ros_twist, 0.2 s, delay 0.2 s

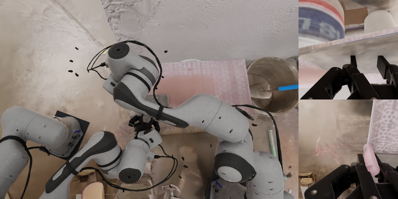R 265 197 342, -20 -10 -97, 41 -91 1, 18. L 205 76 337, 65 4 -75, -7 100 0, 42. Camera 120 71 1242, 18 3 -98, 34 -94 4

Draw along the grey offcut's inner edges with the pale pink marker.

right_twist: {linear: {x: 0.029, y: -0.015, z: 0.082}, angular: {x: 0.05, y: -0.12, z: 0.00}}
right_gripper: {position: 0.000}
left_twist: {linear: {x: 0.000, y: 0.000, z: 0.020}, angular: {x: 0.00, y: 0.00, z: 0.00}}
left_gripper: {position: 0.042}
